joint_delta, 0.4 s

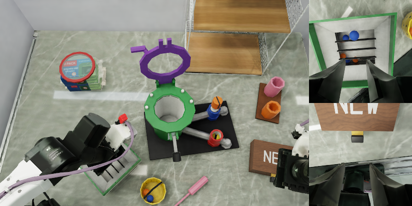R joints -17 54 44 -67 -2 -7, 132 -344 108, 24 -4 -97, -16 -99 0, 44. L joints -39 62 50 -51 3 12, 180 167 127, 32 -31 -89, -75 -65 -5, 36. Camera 6 -4 869, 43 5 -90, 5 -100 -3

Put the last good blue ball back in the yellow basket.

R500500500500500500501 L522509457587514459501
